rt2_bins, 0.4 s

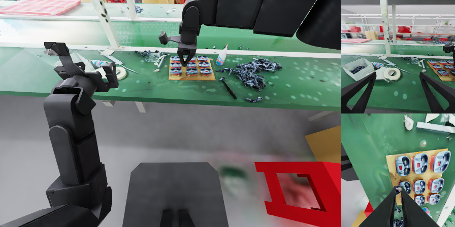R 643 -34 71, -1 3 -100, 99 -14 -2, 12. L 530 264 142, 100 -1 -8, -1 -100 0, 99. Base. Camera 217 27 368, 50 0 -87, 0 -100 0

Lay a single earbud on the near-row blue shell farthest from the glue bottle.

0 147 158 119 125 122 167 240 128 128 128 128 128 128 4 128 128 129
